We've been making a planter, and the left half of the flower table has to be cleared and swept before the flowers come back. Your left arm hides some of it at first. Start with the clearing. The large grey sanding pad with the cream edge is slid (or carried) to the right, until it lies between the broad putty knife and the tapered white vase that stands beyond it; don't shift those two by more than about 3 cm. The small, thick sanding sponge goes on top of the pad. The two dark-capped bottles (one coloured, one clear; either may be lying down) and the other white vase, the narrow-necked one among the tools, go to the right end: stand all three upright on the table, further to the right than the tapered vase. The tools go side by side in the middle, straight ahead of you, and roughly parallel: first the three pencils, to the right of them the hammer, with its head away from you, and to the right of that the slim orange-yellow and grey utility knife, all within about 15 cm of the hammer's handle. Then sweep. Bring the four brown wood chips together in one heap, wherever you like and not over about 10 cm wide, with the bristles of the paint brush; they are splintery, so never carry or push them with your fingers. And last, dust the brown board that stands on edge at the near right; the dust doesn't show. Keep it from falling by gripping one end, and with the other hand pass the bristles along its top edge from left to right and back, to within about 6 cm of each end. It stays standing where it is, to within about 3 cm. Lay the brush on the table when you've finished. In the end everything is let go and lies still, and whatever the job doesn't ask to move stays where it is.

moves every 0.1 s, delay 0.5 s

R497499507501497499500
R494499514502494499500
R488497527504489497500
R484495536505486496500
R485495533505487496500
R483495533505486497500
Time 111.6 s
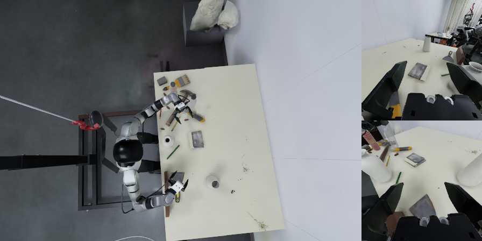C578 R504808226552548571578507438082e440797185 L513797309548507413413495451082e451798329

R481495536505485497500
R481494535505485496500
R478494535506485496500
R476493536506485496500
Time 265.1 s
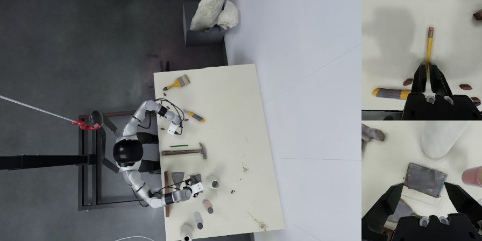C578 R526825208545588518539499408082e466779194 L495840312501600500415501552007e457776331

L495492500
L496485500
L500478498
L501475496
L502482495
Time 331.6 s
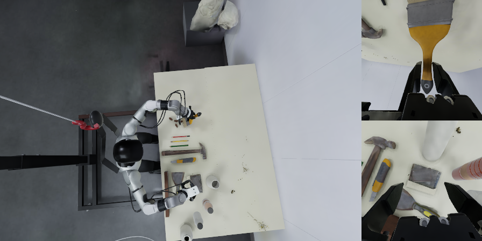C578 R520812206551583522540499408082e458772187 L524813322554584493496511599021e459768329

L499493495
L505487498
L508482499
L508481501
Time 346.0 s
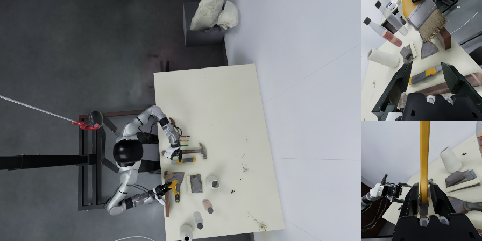C578 R487799211591498541533565431020e405782186 L492812244507553416414545521059e465783322

R497502503 L484509492498495512500
R497502503 L485508492499495511500
R497503503 L483507491499496511500
R497502503 L485506493499497510500
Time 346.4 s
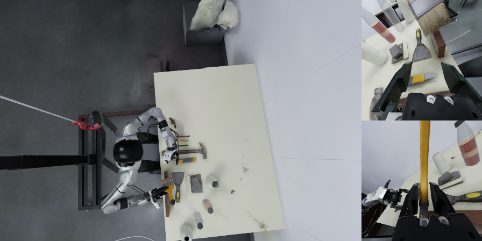C578 R484798207594499535527564428020e400778189 L486817239505552414404526510059e465786321

R496503502 L488504494499498507500
R496503502 L489503494498498506500
R496503502 L489502494499498506500
R497503502 L489503495499498507500
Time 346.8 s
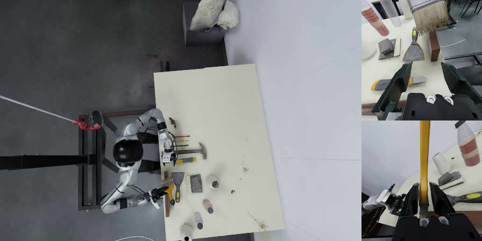C578 R484798207593500536528564428020e399779189 L482820237504552414401514503059e465789320

R497503502e495502504 L489502495499498506500
R496503502e495503504 L491501496498499504500
R497503502 L493499496
R497504503 L495499497
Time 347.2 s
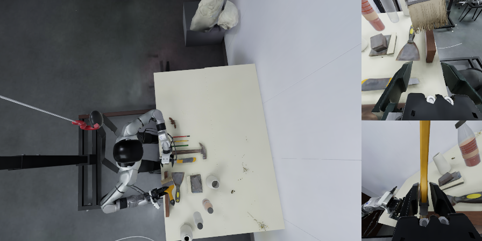C578 R484798207593499536528564428020e399779189 L479822235504552415400505499059e465791319

R497503502 L496498497
R497503502 L496499498
R497503502 L496499498
R497503502 L496498498
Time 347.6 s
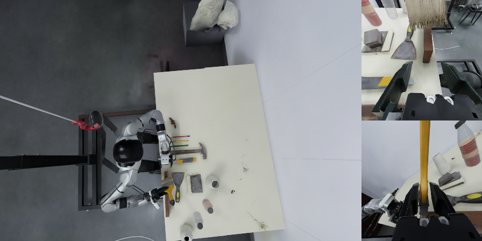C578 R484798207594499535528564429020e398780190 L477823235503552415400501496059e464792318

R497503502 L496498498
R497503502 L496498498
R497502502 L496498498
R498501502 L496499498
L496499498
L497498498
L497498498
L497498498
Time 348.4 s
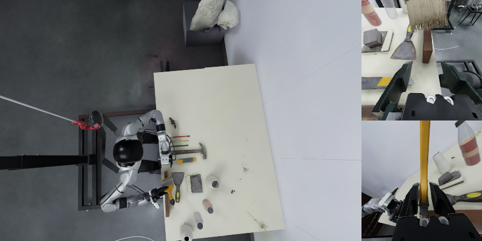C578 R483798208593500536527564428020e398780190 L477823235503552415400500496059e464792318

L497500490
L497502483
L499505480500501501500
L502509483
L502509486
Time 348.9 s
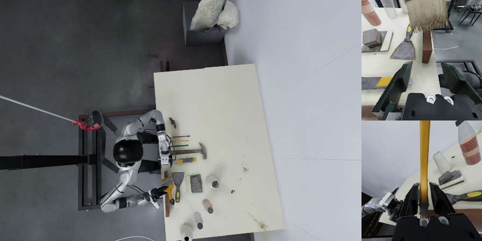C578 R483798208593501536527564428020e398780190 L477823235503552415400500497059e465792318

L502508492
L502507494
L501506494
L501506492
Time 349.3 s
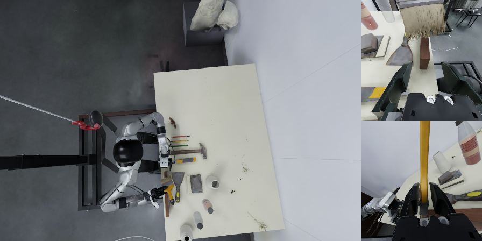C578 R483798208593501536527564428020e398780190 L476823228501550413400499498059e466794313

L501506493
L502505496
L501505495
L500505494
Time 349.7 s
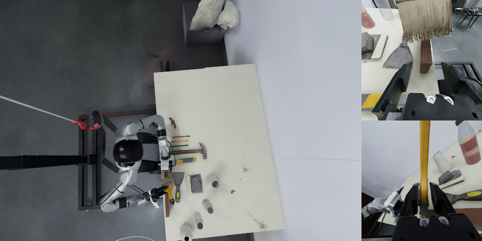C578 R483798208593501536527565429020e398780190 L476825225501551414400498498059e467795310

L500504495500501499460
L500503498500501499460
L499502499500501499460
L498501499500501499473
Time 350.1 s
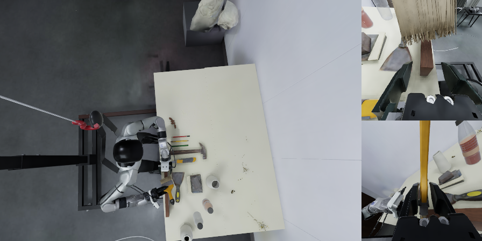C578 R483798208593501536527565429020e398780190 L476827223501551414400498497059e467796308

L498501499500501499479
L498501499500501499479
L498501499500501499479
L498501499
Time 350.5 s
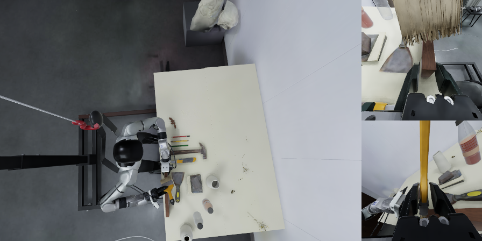C578 R483798208593501536527565429020e398780190 L477827222502551414400499497022e467796307

L498501499
L498501499
L498501500
L498501500
L498501500
L498501500
hold
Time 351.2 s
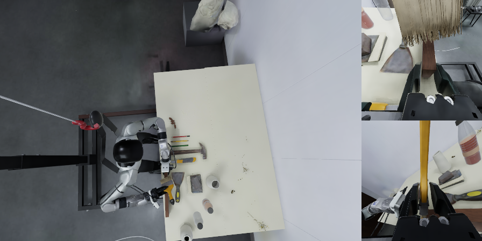C578 R483798208593501536527565429020e398780190 L477827222502551414400500497022e467796306

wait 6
R500505499
R500510499
R500516498
R499519497
R499519497499501500490
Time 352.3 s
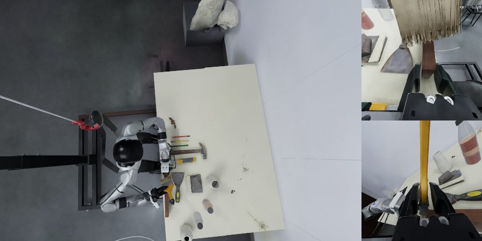C578 R483798208593501536527565429020e398780190 L477827222502551414400501497022e467796306

R499517497
R499513498
R499510499
R500508499
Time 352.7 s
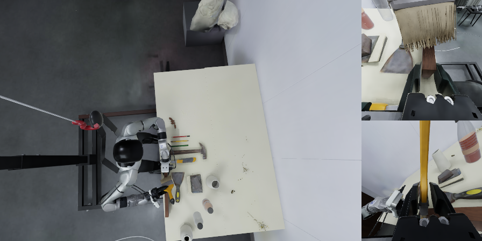C578 R483802208593501536527565429020e398782191 L477827222502551414400501497022e467797306

R500508499
R499508495500502503490
R499508492500503503490
R498508483500505503490
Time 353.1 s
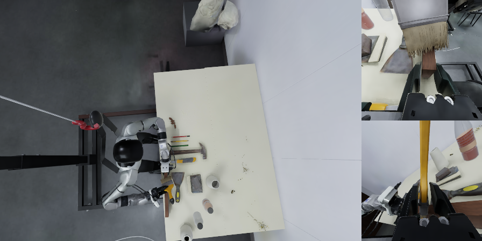C578 R483806207593499536528564428020e399786191 L477827222503551414400500497022e467797306

R498507475500507503490
R497507464499510504490
R496506458499511503490
R496505454499511503490
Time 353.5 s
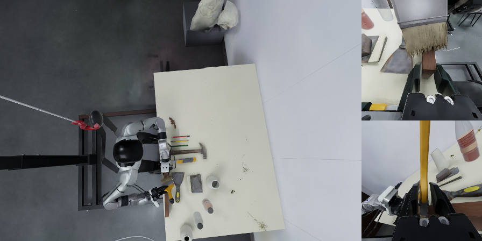C578 R483806207593497536529564429020e399787192 L477827222503551414400500497022e467797306

R497504452499511502483e499503501
R498504465499509502483e499505503
R499504464500506502483
R500504460499503503490
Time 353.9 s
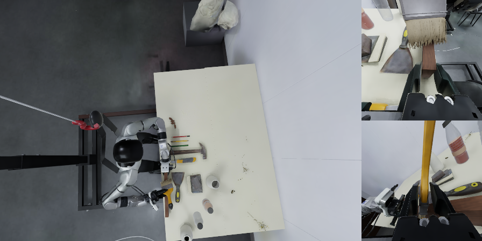C578 R481807198596499528522564427018e398786192 L477827222503551414400500497022e467797306

R500504465499503503490
R499505462499504503490e509507496
R499504458500503502490e513510495
R498504464499503503490
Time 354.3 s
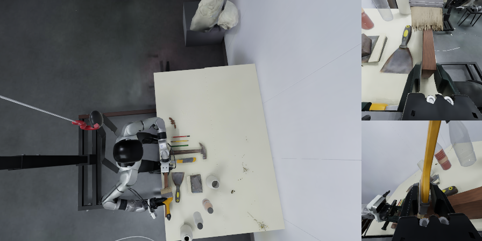C578 R481807188598498521518564426018e398787192 L477827222503551414400500497022e467797306

R496505462499507504490
R495505458499510503490
R496505464499509503490
R495505462499511503490e508508499
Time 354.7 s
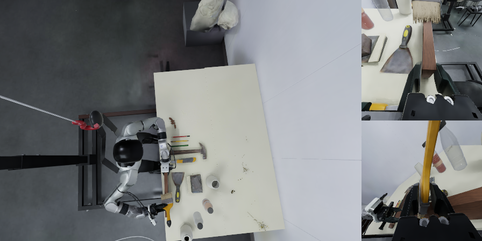C578 R481807178598497522518565426018e402787189 L477827222502551414400500497022e467797306

R494505459499512504490e510509498
R494505457499513504490
R493506461499512504490
R494506470499509504490
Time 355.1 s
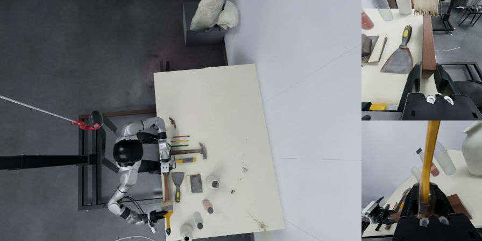C578 R481807167598497518516565426018e406790187 L477827222502551414400501497022e467797306

R495506476499508504490
R496506488499505504490
R498506497500503504490
R499506507499500504490
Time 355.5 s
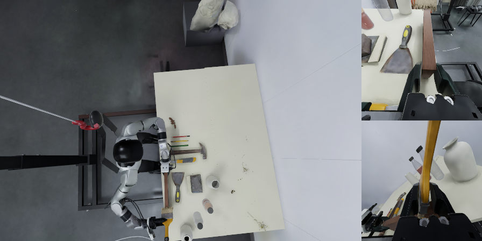C578 R480807156600497508509565425018e410792186 L477827222502551414400500497022e467797306

R499506515500497503490
R501507523501495503490e490506508
R502507527502493503490e491507508
R503507528501492504490
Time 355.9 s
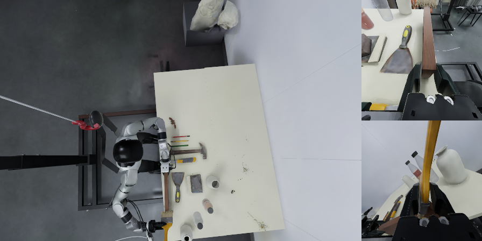C578 R479807153600497505506564424018e411792186 L477827222502551414400500497022e467797306

R503507528501492505490
R502507528501493505490
R502507528501494504490
R501507529501496504490
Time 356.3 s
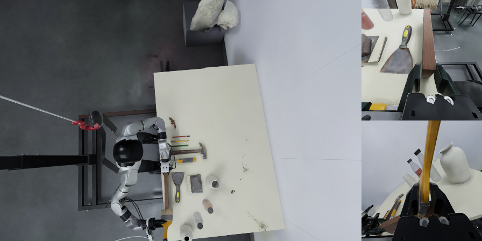C578 R479807158600496508509563423018e408792188 L477827222502551414400500498022e467797306

R500507528501498503490
R500507529501499504490
R500507529501499504490
R500507530501498504490
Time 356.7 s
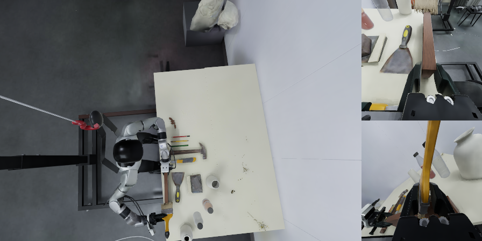C578 R480807168599497516515563424018e404794190 L477827222502551414400500498022e467797306

R500507530501498504490
R500507530501498504490
R500507530501497504490
R501507530501495504490
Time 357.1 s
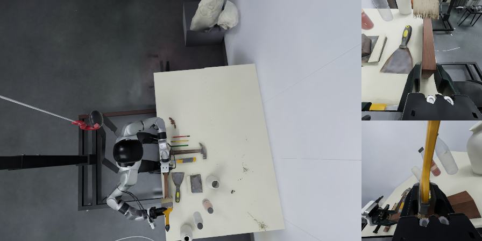C578 R480807175599497517515563424018e401795194 L477827222502551414400500498022e467797306

R502507530500493504490
R502508530500492504490
R502508530501492504490
R501508530501492504490
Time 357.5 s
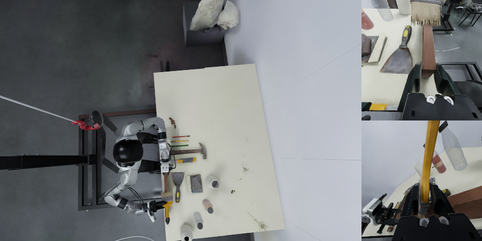C578 R480807185599497517515563424018e397796198 L477827222502551414400500498022e467797306

R501508530501492504490
R501508530500493504490
R502508530501494503490e500508507
R501508526501494504490e501508507
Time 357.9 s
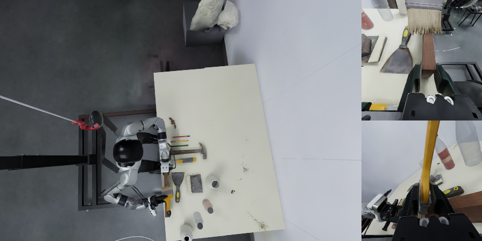C578 R481807194597497523520563425018e396796200 L477827222502551414400500498022e467797306

R501508521500495504490
R500504514500496504490
R499500509500498504490
R499492506501498504490
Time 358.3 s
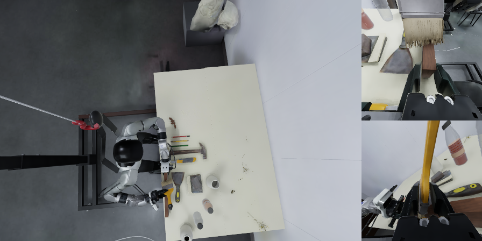C578 R482807204595497531526563427018e396798201 L477827222502551414400500498022e467797306

R499483504501498503490
R500474502
R501469501
R500479501
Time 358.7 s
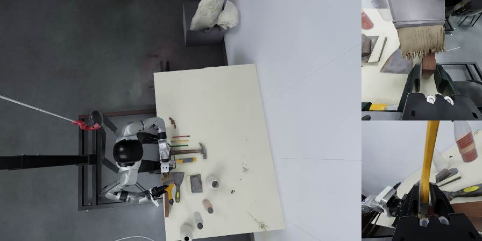C578 R483807208594498533527563427018e396799202 L477827222502551414400500498022e467797306

R500488501
R500495501
R501497501
R500498501
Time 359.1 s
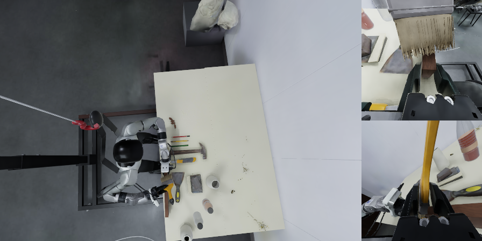C578 R482802209594502535525564427018e395796201 L477827222502551414400500498022e467797306

hold
hold
hold
hold
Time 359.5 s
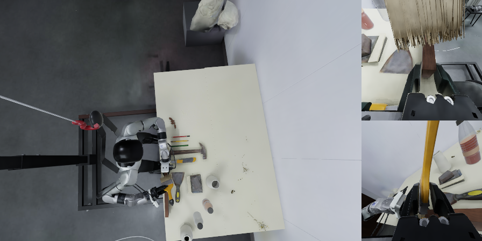C578 R482798209594501535526564428018e395794199 L477827222502551414400500498022e467797306

hold
hold
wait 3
L500500500500500500534
L500500500500500500534
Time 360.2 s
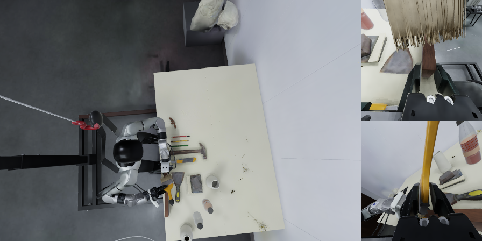C578 R482798209594501535526564428018e394794199 L477827222502551414400500498022e467797306

L503497499499499499527
L507492497497498498508
L506493497498498498500
L506493498498498498500
L506494498498498498500
L506494498498499498500
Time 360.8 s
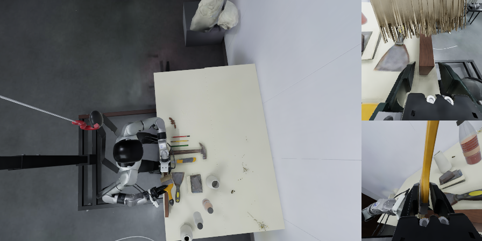C578 R482798209594501535526564428018e395794199 L475829223499553415400498500053e467797306

L506494498498498498500
L507494499498498498500
L507494499498498498500
L506490505498499498500
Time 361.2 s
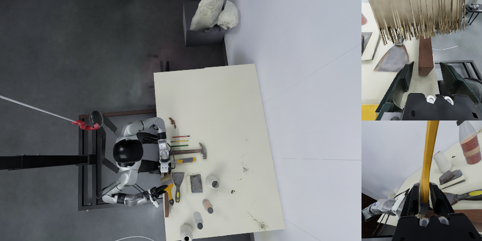C578 R482798209594501535526564428018e395794199 L475829222499553415400498500053e467797307

L506486512498498498500
R506499504498499499490 L506479523
R511497508495499498490 L507475529499499498500
R512497509495498498490 L506475526
R516498514492498497490 L511477525501499499500
R522497518489498496490 L518479527503497499500
R525496522487497495490 L523481530504496499500
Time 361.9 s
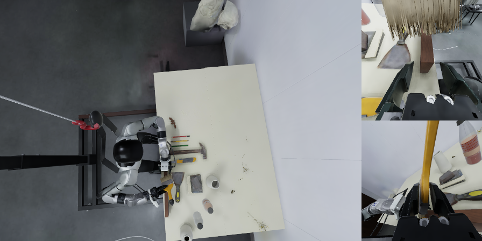C578 R483798210594501535527564428018e395794199 L475827227501553415400498498053e467795311

R524498522486498495490 L524480530504496499496
R523500522485498496490 L526480530504495499500
R522501523484498497490 L529480531505494499500
R520502523484499497490 L529480531505493499500
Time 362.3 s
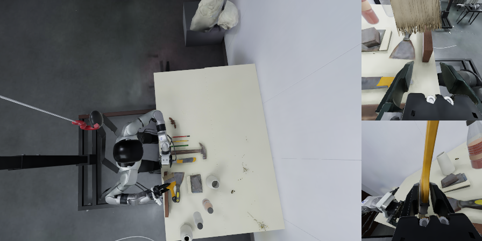C578 R488796214592500538531558424018e400797196 L478822236501555416400498497053e465790319

R519502522484499497490 L529479532504492499500
R518503521484499496490 L528478532504492499500
R517503521484499496490 L527477533504491499500
R516503519484500496490 L527476534504491498500
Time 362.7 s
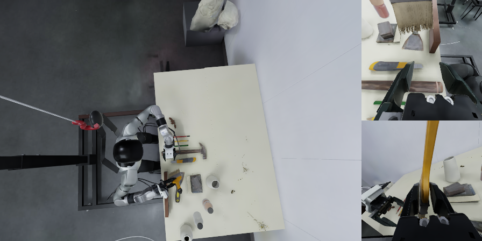C578 R497794223591502542538540417018e412802192 L485816249503562421400497493051e463781325

R515503519484500496490 L526476534504491498500
R514502518484501496490 L525475534504490498500
R513502517484501495488e529494499 L525474537505489497500
R512502516484501495488e528493499 L523475538505489497500
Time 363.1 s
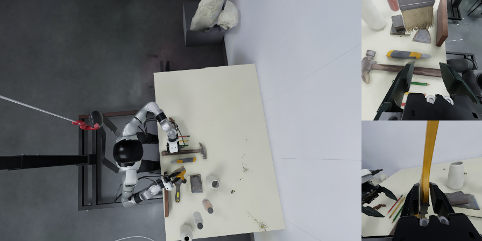C578 R503794230590505544541524412017e423803189 L491812258507567426401496488051e461775328

R511502516484501494488 L521474538505489497500
R511502515484501494490 L520475539504488498500
R511502514484501494490 L519475539504487498500e493492503
R511502516481501492490 L517477536504488497500
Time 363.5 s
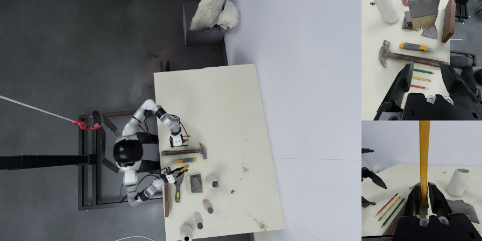C578 R508794237590508544543506410013e433804189 L498805269511571430402495479051e458770330

R512502518479501491490 L516476533503489496500
R511502519478501490490 L512481523502492496500
R511503518477502490490 L509488513501495496500
R510503516477502489490 L507493507501496496500
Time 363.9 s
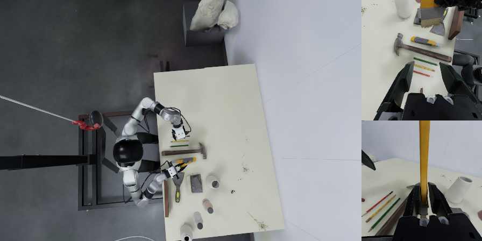C578 R510795244589511543545487411013e443802190 L502798281518575436405496469051e455765331

R509502516477501488490 L507494506501497496500
R509501515477501487490 L507494506500497496500
R509500515478501486490 L507493505500498496500
R508500514478501485490 L506493505500498496500
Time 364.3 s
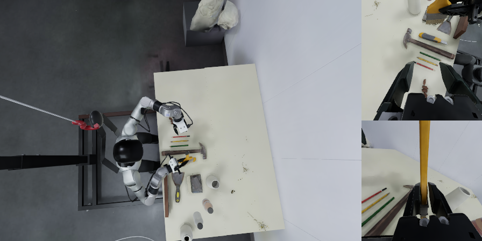C578 R513796251590513542544463418013e453800193 L505793289523577440408497461051e454763332

R508499513478501485490 L507493505500497496500
R507497513478500484490 L507493505500497496500
R507497512479500484490 L507493505500498496500
R506497511479500483490 L506494505500498496500
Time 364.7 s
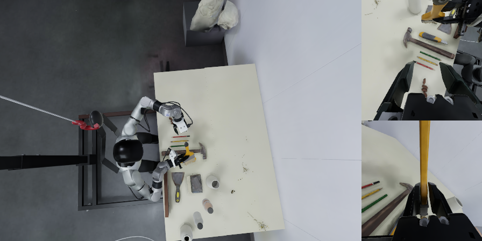C578 R515798258590514540540438433013e462798199 L505793290523577440408496460051e454763332

R506496511480499483490 L507493505500497496500
R506494510481499483490 L507494505500498496500
R506493510483499484490 L506494504500498496500
R506492508487499486490 L506494504500498496500
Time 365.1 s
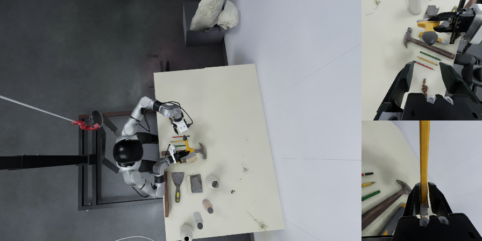C578 R516801264591513539532418453013e468795205 L505793290523577440408496460051e454763332

R506491506488499486490 L506494505501497496500
R505490507488498485490 L506494504500498496500
R505489508489498485490 L506494505500498497500
R505488507491499486490 L506493504500498496500
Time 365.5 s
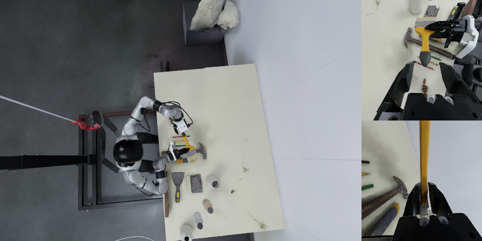C578 R516804268591510540520405478013e473792210 L505793290523577440408496460051e454763332

R505488506492499487490 L506493504500498496500
R505486505495499489490 L507493504500498496500
R505485504498499491490 L507493504500498496500
R505484504501500493490 L507493504501498496500
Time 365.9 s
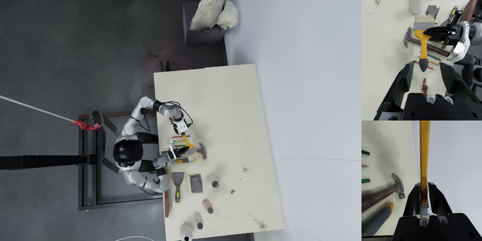C578 R516806270591509541513401492013e474790213 L505793290523577440409496460051e454763332

R505483504502500493490 L507493504501498496500
R505483503502500493490 L507494505500497496500
R505482503502500493490 L506494505500497496500
R505482503502500493490 L506494505500497496500
